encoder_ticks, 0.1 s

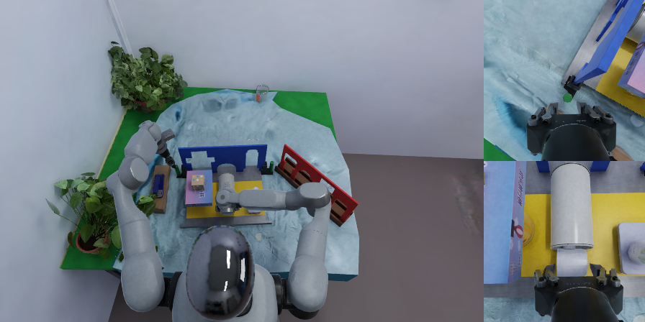R joints 9 76 -76 92 146 -9 69, 457 36 48, 26 2 -96, 8 -100 0, 70. L joints -30 -66 127 -36 -83 23 59, 671 330 122, 9 -14 -99, -82 -57 0, 38. Camera -132 -40 1397, 55 1 -84, 2 -100 1
2154,2909,1182,3099,3707,1950,2833,70,1707,1298,3489,1636,1107,2307,2714,38

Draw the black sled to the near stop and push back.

2186,2895,1206,3153,3740,1962,2875,71,1707,1298,3489,1636,1107,2307,2714,38
